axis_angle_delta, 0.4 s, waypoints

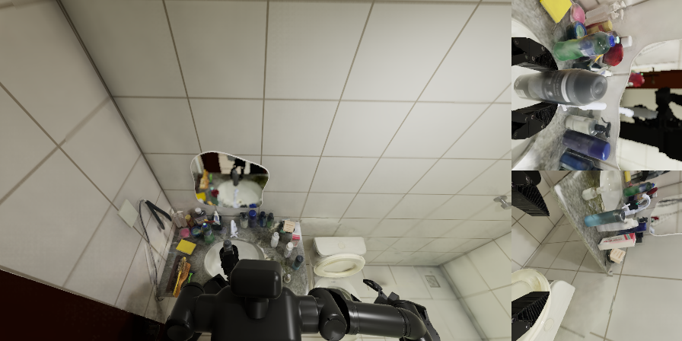R 173 -529 123, 70 56 -44, 62 -78 0, 105. L 347 158 167, 86 22 -46, 25 -97 0, 47. Camera -99 9 1309, 68 0 -73, 1 -100 1

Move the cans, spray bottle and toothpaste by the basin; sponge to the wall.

right position: 0.0 0.0 0.0; rotation: -0.82 -0.41 0.39 0.1; gripper: 10.5
left position: 0.4 -6.2 -1.7; rotation: -0.01 0.03 -1.00 11.6; gripper: 0.2
